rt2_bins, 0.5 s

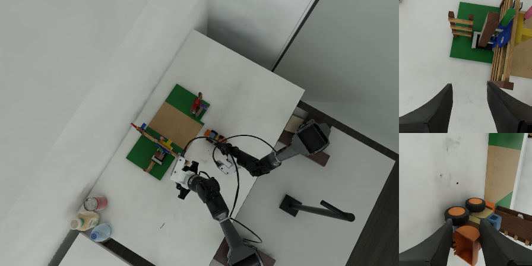R 292 -66 53, 76 -8 -65, 65 -5 76, 29. L 374 132 181, 50 6 -87, 13 -99 1, 39. Camera 291 131 1440, 8 -14 -99, -86 -50 0

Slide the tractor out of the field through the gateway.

0 128 128 128 128 128 129 122 128 128 128 128 128 128 140
